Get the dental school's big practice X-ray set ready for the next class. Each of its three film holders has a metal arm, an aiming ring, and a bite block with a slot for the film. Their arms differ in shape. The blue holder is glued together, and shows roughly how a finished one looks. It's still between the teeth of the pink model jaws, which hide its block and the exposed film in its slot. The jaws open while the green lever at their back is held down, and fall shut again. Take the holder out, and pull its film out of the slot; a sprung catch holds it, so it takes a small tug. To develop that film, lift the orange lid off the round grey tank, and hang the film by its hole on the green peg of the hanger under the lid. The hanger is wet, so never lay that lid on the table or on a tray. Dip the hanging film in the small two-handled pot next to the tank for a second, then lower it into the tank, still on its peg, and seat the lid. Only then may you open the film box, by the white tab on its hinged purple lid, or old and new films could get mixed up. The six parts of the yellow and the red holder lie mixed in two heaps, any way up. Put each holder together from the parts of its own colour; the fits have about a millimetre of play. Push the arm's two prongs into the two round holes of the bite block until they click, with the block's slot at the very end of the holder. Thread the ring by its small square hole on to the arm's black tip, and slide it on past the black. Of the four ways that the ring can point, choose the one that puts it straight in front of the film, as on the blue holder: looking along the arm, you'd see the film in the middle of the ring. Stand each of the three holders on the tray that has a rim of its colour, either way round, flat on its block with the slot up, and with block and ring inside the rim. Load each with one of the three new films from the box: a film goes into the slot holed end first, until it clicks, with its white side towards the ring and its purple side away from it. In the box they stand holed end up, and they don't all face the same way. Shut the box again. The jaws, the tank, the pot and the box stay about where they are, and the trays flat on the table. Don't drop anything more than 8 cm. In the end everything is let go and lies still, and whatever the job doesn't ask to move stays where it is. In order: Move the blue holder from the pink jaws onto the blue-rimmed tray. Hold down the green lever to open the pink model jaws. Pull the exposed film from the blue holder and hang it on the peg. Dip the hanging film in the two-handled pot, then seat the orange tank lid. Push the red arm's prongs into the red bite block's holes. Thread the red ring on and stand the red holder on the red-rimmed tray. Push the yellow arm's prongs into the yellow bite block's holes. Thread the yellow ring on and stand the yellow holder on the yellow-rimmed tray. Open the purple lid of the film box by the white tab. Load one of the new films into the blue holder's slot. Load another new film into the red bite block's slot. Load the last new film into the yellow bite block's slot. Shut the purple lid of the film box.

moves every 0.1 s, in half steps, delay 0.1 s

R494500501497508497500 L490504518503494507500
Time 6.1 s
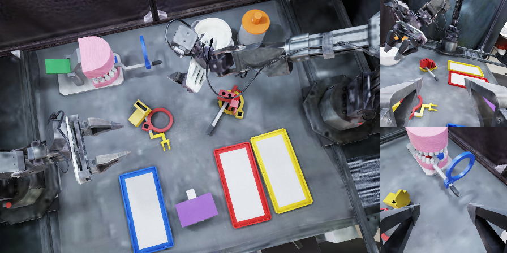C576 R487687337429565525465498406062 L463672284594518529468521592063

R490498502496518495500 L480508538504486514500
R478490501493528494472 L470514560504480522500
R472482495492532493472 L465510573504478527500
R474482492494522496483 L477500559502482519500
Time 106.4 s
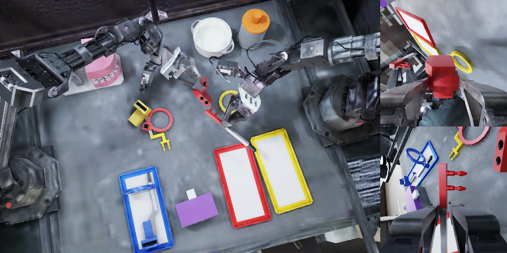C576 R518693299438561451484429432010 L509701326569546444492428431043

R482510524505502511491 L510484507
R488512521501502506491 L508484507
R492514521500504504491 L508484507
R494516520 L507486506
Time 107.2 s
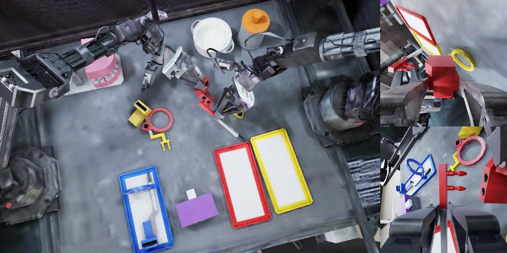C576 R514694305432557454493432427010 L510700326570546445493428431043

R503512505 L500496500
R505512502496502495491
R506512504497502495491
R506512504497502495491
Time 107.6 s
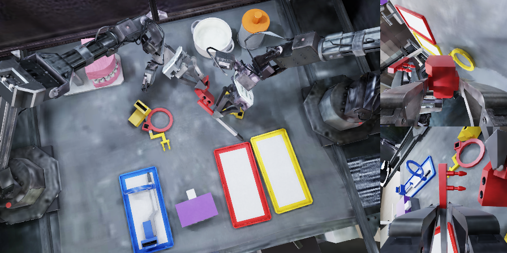C576 R514695305432557454493432427010 L510700326570546445493428431043

R504510505
R503508503
R503504501
hold
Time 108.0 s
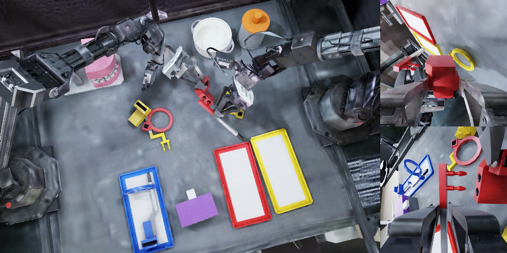C576 R514696306432557454491431428010 L510699326570546445493428431043

hold
hold
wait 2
R501504502495498503491
R503508505489496505491
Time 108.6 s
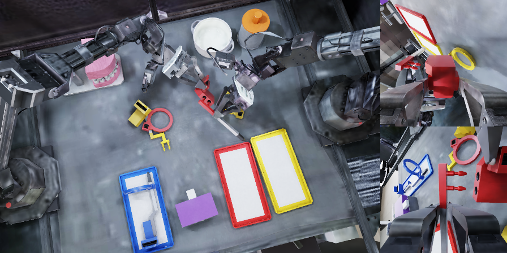C576 R514696306433557453492431428009 L510699326570546445492429430043

R504510509489496505491
R502508510491498504491
R501506506
R502506504
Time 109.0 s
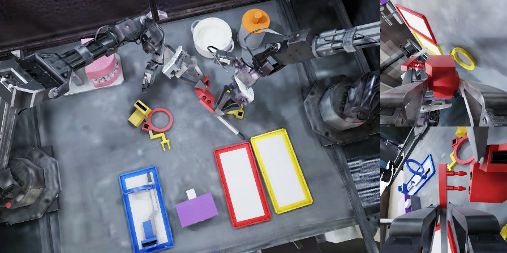C576 R515697307432553449494427432009 L510699326570546445492429430043

R500506504
R501508506
R500506504
R501506506
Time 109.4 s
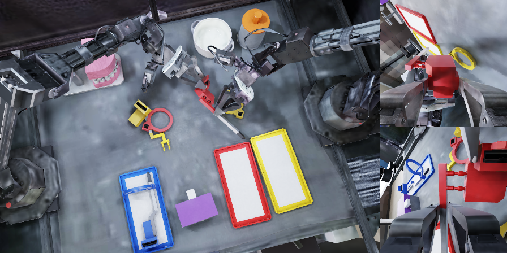C576 R515699308432552448495426433009 L510699326570546445492429430043

R499506507
R500508509
R499504507
R500502504
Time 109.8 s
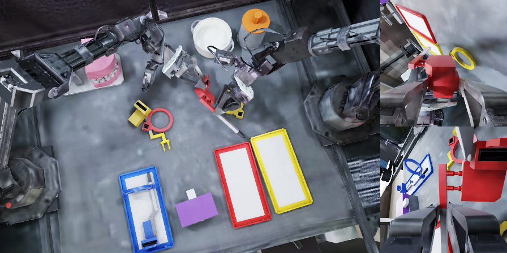C576 R515700309432552448495426433009 L510699327570546446492429430043

hold
hold
hold
hold
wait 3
